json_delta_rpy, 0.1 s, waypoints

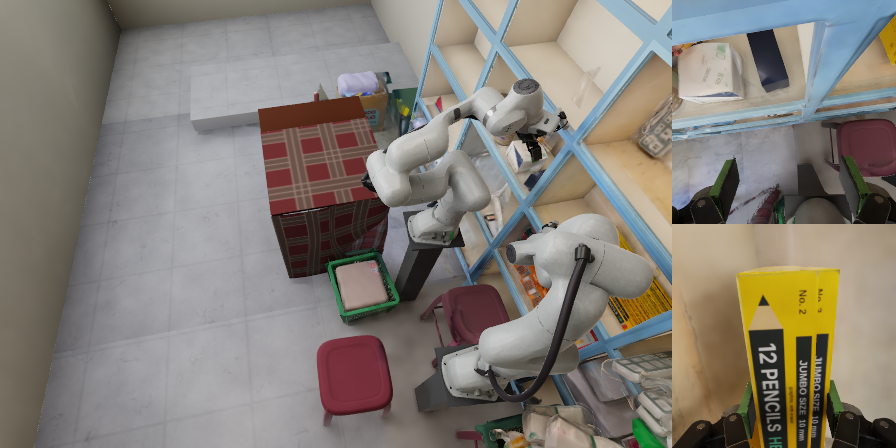R 443 50 88, 98 6 -18, 18 0 98, 60. L 246 369 291, 48 4 -88, 0 -100 -4, 88. Camera -555 -489 1264, 5 53 -85, 100 -9 0

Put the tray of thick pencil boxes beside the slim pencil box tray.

{"right": {"position": {"x": 19.2, "y": 6.9, "z": -13.4}, "rotation": {"roll": -0.9, "pitch": 0.1, "yaw": 0.3}, "grip": 0.24}}
